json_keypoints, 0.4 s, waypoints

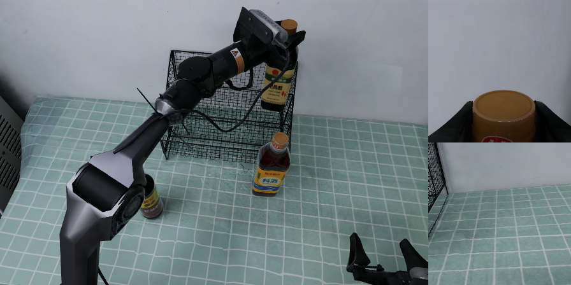R 183 -290 164, 97 2 -24, 0 -100 -7, 100. L 516 -67 413, 62 -79 6, -79 -62 0, 36. Camera -6 36 780, 54 6 -84, 10 -99 0
{"right": {"points": [66.8, -292.4, 192.1, 183.3, -230.5, 167.8, 183.3, -350.0, 159.2]}, "left": {"points": [442.1, 27.3, 406.3, 494.0, -84.2, 413.5, 537.9, -49.8, 413.4]}}

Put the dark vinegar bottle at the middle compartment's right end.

{"left": {"points": [452.3, 19.3, 313.3, 519.4, -80.5, 319.5, 535.0, -68.0, 319.4]}}
